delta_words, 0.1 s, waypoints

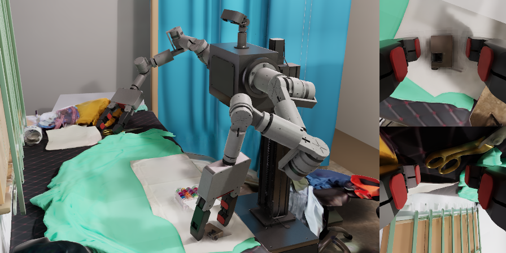R -462 823 2207, -42 58 -70, 86 -1 -52, 106. L 70 824 1243, -18 96 21, 78 1 63, 106. Camera 849, 0 34 94, 100 0 0

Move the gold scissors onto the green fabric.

R right 0 tipaway 0 open 1 L up 1 tipaway 1 close 1
